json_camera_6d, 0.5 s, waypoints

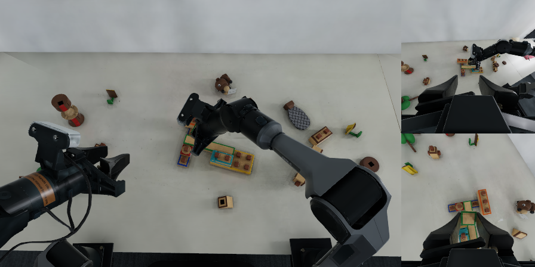R -7 -8 784, -39 15 91, 46 -82 33, 30. L -159 41 512, 46 -29 84, 88 26 -40, 44. Camera 849, 0 -42 -91
{"right": {"position": [-0.007, -0.008, 0.784], "rotation": [-0.798, -0.547, -0.252, 0.460, -0.823, 0.332], "gripper": 0.030}, "left": {"position": [-0.159, 0.041, 0.512], "rotation": [0.101, -0.923, -0.370, 0.881, 0.256, -0.398], "gripper": 0.044}}

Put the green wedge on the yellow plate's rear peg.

{"right": {"position": [0.126, 0.068, 0.786], "rotation": [-0.841, -0.430, -0.329, 0.287, -0.869, 0.402], "gripper": 0.000}, "left": {"position": [-0.159, 0.041, 0.512], "rotation": [0.101, -0.923, -0.370, 0.881, 0.256, -0.398], "gripper": 0.045}}
